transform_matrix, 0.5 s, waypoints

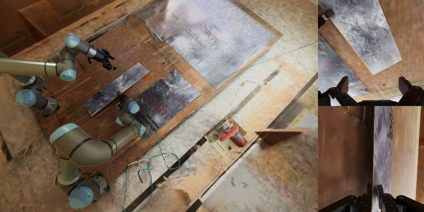R 538 94 35, -6 82 -57, -5 57 82, 11. L 648 200 257, 47 -24 -85, 42 91 -2, 87. Camera 527 -471 1097, 19 23 -95, 77 -63 0
right matrix: -0.997 -0.049 -0.060 0.538 -0.077 0.566 0.821 0.094 -0.006 0.823 -0.568 0.035; gripper: 0.011
left matrix: -0.774 0.420 0.473 0.648 0.346 0.907 -0.239 0.200 -0.530 -0.021 -0.848 0.257; gripper: 0.087

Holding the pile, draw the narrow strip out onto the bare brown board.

right matrix: -0.997 -0.045 -0.063 0.538 -0.077 0.570 0.818 0.092 -0.001 0.820 -0.572 0.030; gripper: 0.000
left matrix: -0.771 0.424 0.475 0.649 0.349 0.905 -0.242 0.200 -0.533 -0.021 -0.846 0.257
